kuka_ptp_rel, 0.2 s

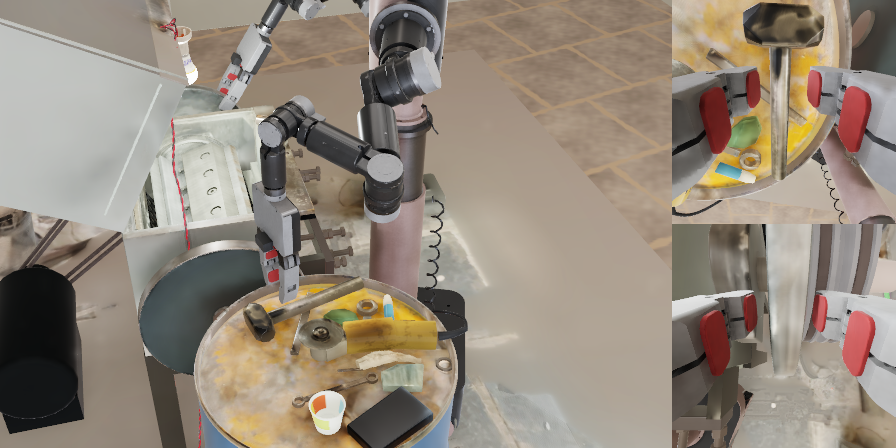R joints -63 62 -147 96 19 -61 -146, 589 -313 45, 51 20 -84, 36 -93 0, 64. L joints -62 -20 61 -126 -76 99 -63, 238 606 99, 0 -1 -100, 58 -81 1, 55. Torso joints 207. Base. Head 14 58. Camera -57 1996 1378, 9 -79 -61, -99 -12 0

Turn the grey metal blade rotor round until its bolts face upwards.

R: PTP_REL {A1 -2.96, A2 -1.25, A3 0.28, A4 1.89, A5 -2.44, A6 1.29, A7 0.98}
R: GRIP(63.6)
L: GRIP(54.8)
